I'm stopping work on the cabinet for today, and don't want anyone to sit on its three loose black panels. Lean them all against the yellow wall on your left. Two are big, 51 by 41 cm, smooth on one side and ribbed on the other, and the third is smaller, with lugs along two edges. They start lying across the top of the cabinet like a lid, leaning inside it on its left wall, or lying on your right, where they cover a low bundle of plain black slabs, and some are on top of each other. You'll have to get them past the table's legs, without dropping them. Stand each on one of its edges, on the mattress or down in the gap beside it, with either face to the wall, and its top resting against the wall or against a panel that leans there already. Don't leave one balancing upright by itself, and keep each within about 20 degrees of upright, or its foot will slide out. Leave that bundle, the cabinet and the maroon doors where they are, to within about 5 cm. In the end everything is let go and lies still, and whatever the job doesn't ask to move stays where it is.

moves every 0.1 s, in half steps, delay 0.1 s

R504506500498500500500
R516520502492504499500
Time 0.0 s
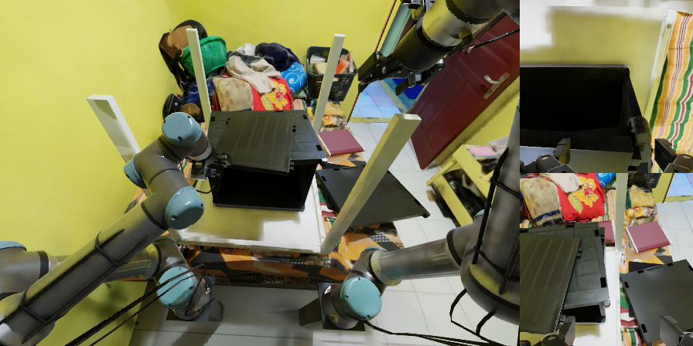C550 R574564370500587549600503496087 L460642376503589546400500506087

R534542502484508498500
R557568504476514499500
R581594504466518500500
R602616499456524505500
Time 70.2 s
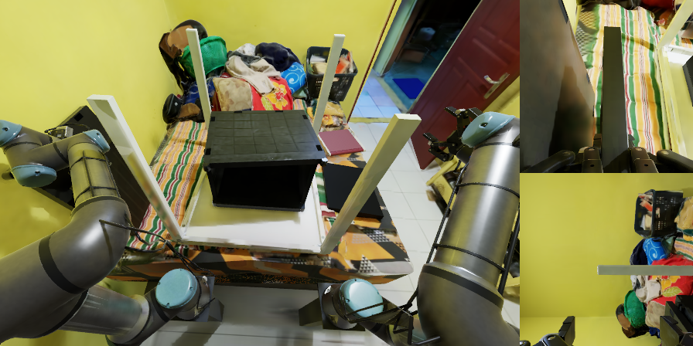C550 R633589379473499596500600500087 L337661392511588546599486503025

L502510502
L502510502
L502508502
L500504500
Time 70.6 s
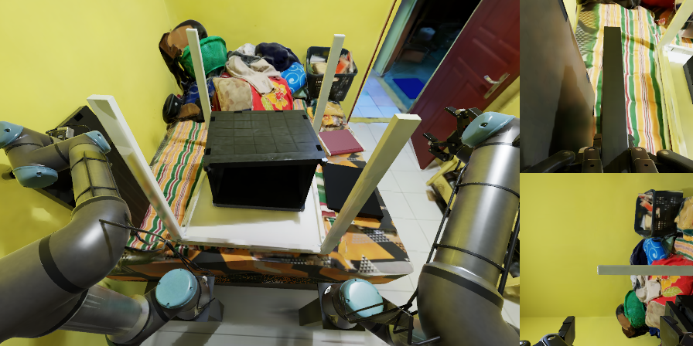C550 R633589379473499596500600500087 L337662392511588546599486503025

hold
hold
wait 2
L500500500500500498540
L500500500500500498540
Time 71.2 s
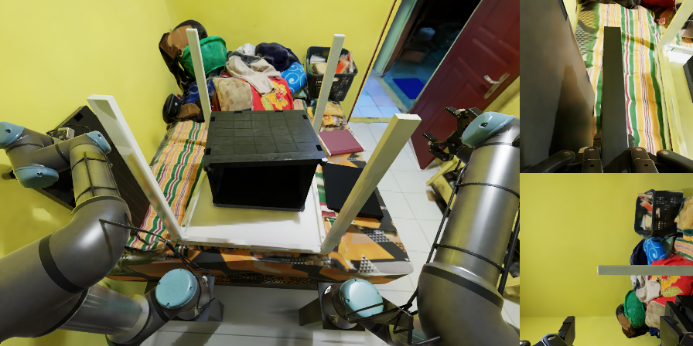C550 R633589379473499596500600500087 L337662393511588546599486503025

L501488494500500498540
L503476490500500500540
L504468483500500500540
L504470485500500500540
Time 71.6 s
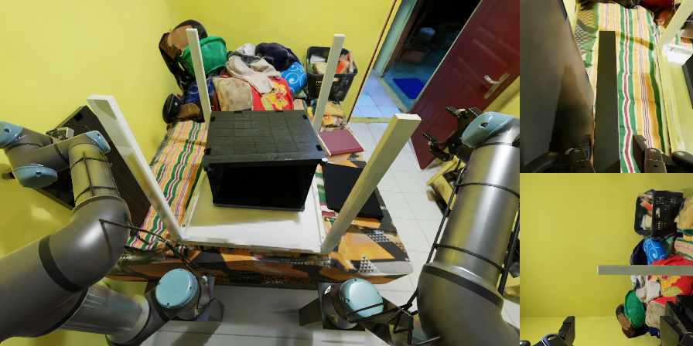C550 R633589379473499596500600500087 L337661392512588546599485503055

L502464484500500500524
L501462486500500500522
L498456484500500500518
L498454484500500500505
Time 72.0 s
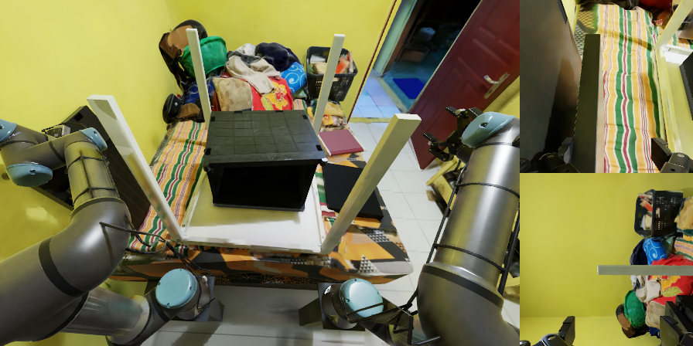C550 R633589379473499596500600500087 L338658390512588546599485503084

L496450484
L497458486
L497458486
L499456486
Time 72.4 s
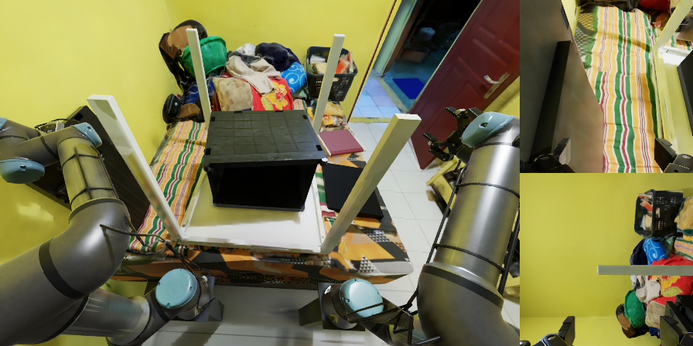C550 R633589379473499596500600500087 L337653389512588546599485503087

L499458486
L499468490
L499478492
L500486496
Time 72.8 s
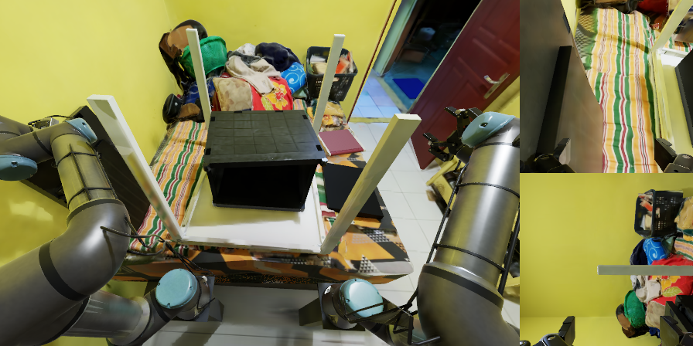C550 R633589379473499596500600500087 L337648387512588546599485503087

L500492496
L500494498
L500496498
L500496498
L500496498
L502496498
L502496498
hold
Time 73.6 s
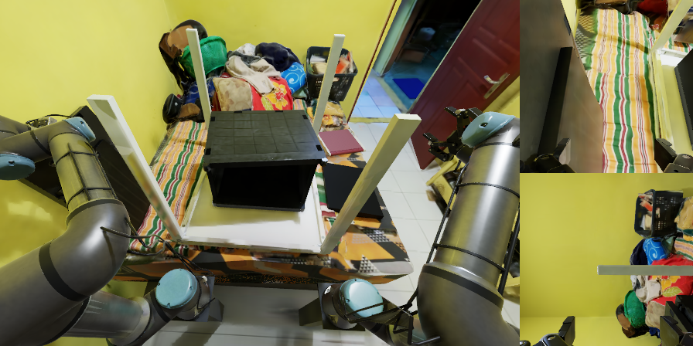C550 R633589379473499596500600500087 L337647387512588546599485503087

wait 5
L507470509504498500500
L527388529517496494500
L559274546533492486500
L557288544531494487500
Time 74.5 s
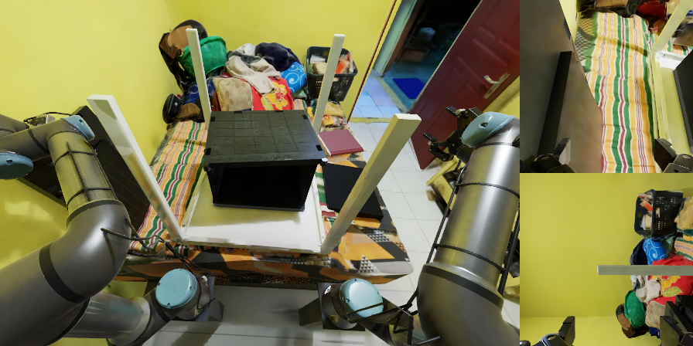C550 R633589379473499596500600500087 L338642388512587548599484504087

L591208541542494479500
L575274526533496484500
L606220513540498480500
L585286503531498485500
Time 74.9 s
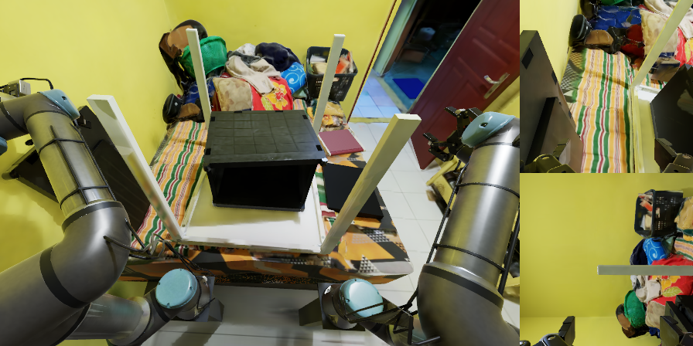C550 R633589379473499596500600500087 L347612393516578561597477503087

L602262491534500482500
L593294484529502485500
L573346484521502488500
L549398489513502493500
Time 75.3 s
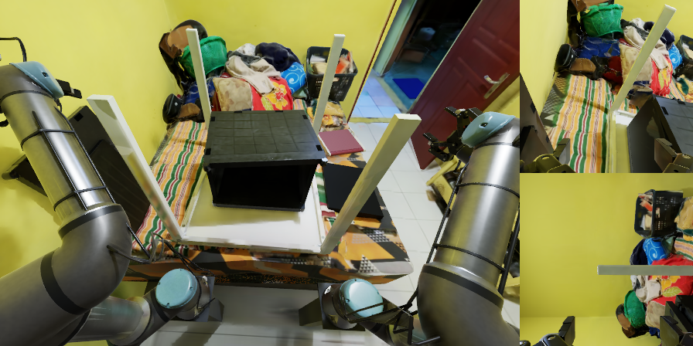C550 R633589379473499596500600500087 L358585393521567571595470500087

L529444493508500495500
L516472496
L508488499
L504494500
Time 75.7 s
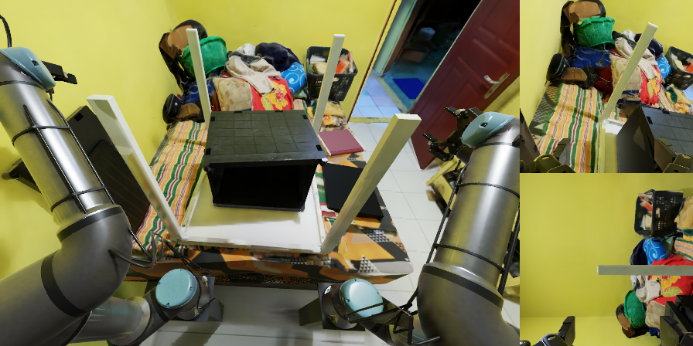C550 R633589379473499596500600500087 L362575391523564574595467499087

L502496500
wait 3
L511496505500502502500
L537490512503508508500
L579480520508514517500
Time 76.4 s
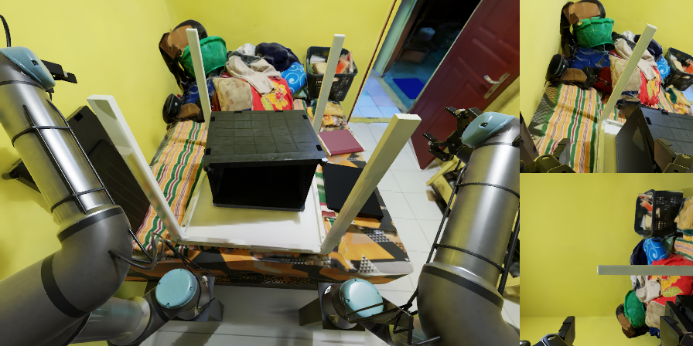C550 R633589379473499596500600500087 L363575391523563574595467498087

L628470527513522529500
L672458526520528536500
L709446520529532543500
L736432505537536544500
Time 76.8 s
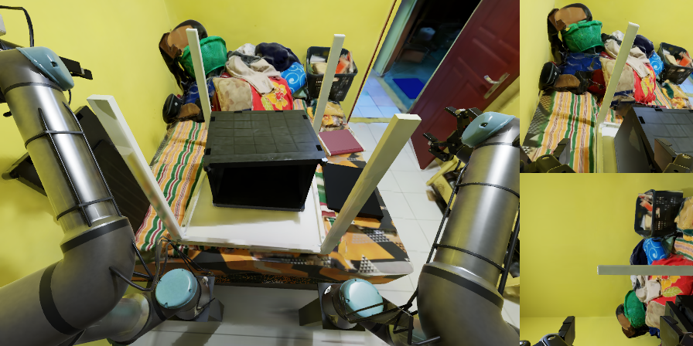C550 R633589379473499596500600500087 L377571394523562575597478489087

L748422484545538544500
L745416462552538539500
L731412439556538532500
L705414422559534522500
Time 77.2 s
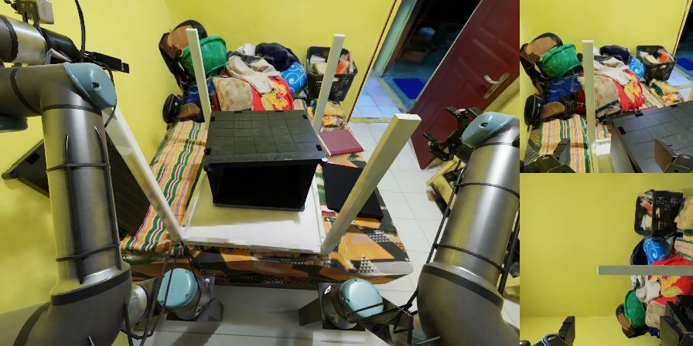C550 R633589379473499596500600500087 L406562394524553581596499472087

L676420413556532514500
L640430413551528507500
L606442422542522502500
L572458440532516499500
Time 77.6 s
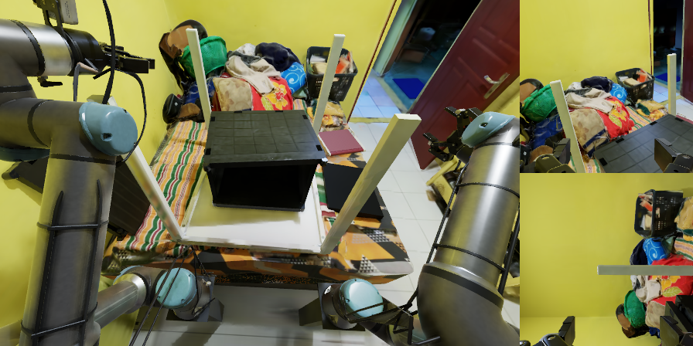C550 R633589379473499596500600500087 L429552384533535588591515460087

L544474461520510498500
L524486477512506499500
L511494489506504499500
L506500495
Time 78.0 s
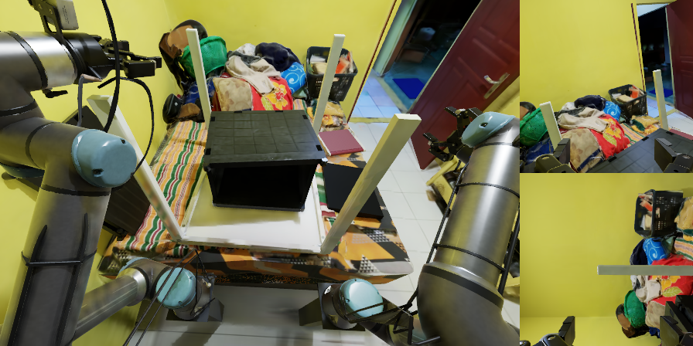C550 R633589379473499596500600500087 L436548378538525589588519457087

hold
hold
hold
hold
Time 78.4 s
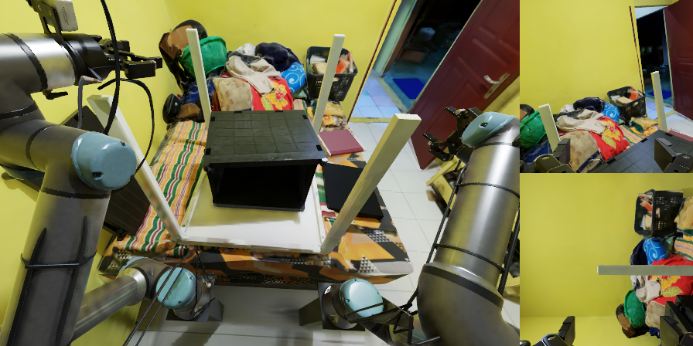C550 R633589379473499596500600500087 L436548378538525589588519457087

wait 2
L503504508
L515516525503502506500
L537536548505506512500
L567564579508510521500
L599592604513514531500
L635622618518518538500
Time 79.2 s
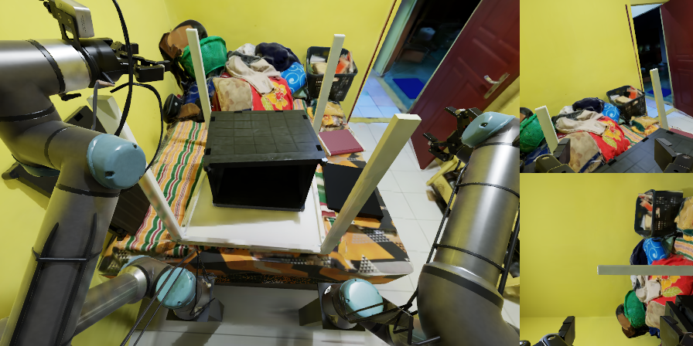C550 R633589379473499596500600500087 L440552383539524589586524455087

L672650623523520546500
L642624592518516536500
L667644581522518540500
L692664562527522543500
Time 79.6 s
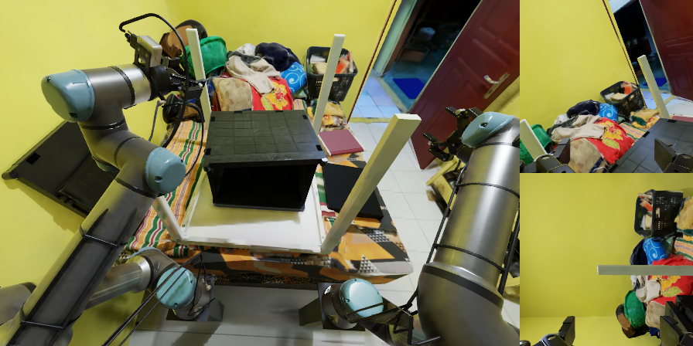C550 R633589379473499596500600500087 L457567397542524588577541452087

L657634544522518536500
L682658525526520539500
L697680499529522545500
L658646491524518536500
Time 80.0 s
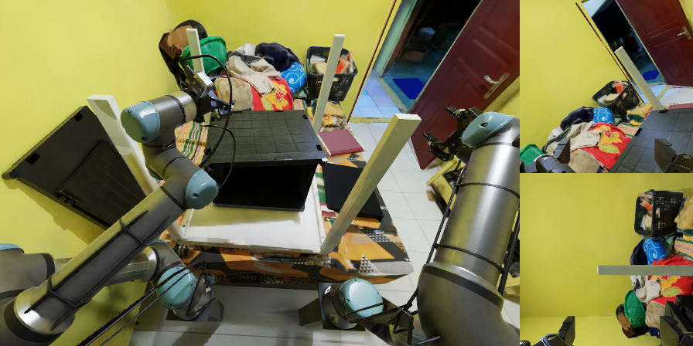C550 R633589379473499596500600500087 L478585403545522586565558451087

L671668466528520541500
L673682440533522543500
L635646444526518535500
L634660421530520537500
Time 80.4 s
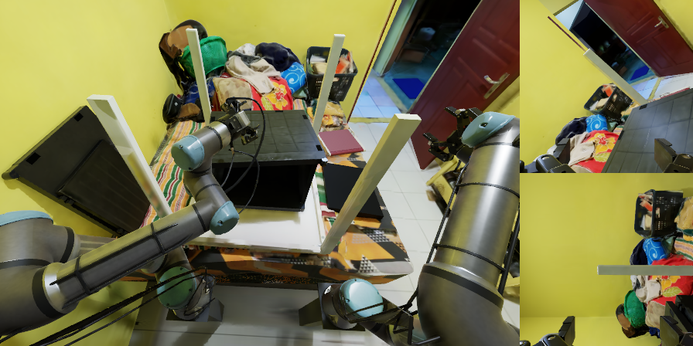C550 R633589379473499596500600500087 L499605400549520585550574454087

L622666403532520539500
L612676384536522540500
L595676373539522542500
L571664372536520540500
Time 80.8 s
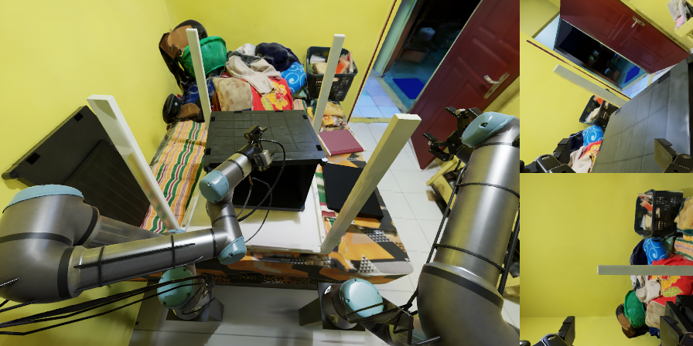C550 R633589379473500596500600500087 L514625389553517583533586461087

L548644382534518535500
L528620399529514529500
L513594418525512524500
L506566441518508516500
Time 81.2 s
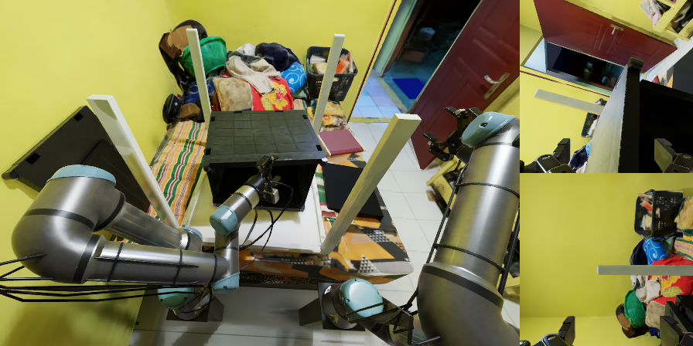C550 R633589379473499596500600500087 L521643375557513581517595473087

L502542464511506511500
L502524480507504507500
L501512490
L501506494
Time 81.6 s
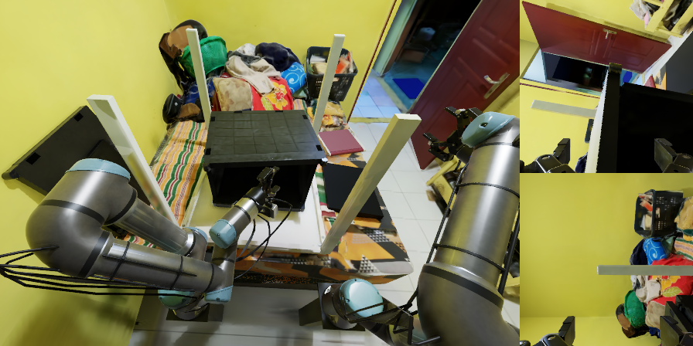C550 R633589379473500596500600500087 L521649370559512580511597478087

L502502496
hold
hold
hold
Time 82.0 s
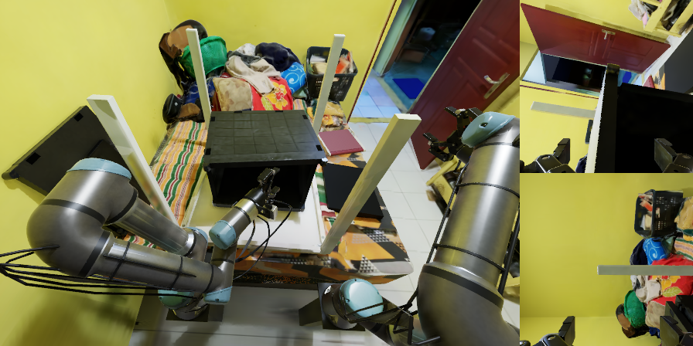C550 R633589379473500596500600500087 L522650369559512580510597478087

hold
L493500511504494502500
L472502541511482507500
L442508577520464514500
L412516604526450521500
L395522614527442525500
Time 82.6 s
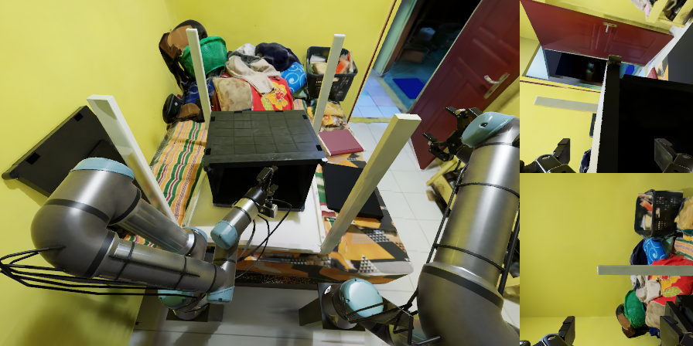C550 R633589379473499596500600500087 L519650373553510584508598483087

L402522597523448524500
L427518568514462517500
L454512541509478509500
L474506523505488506500
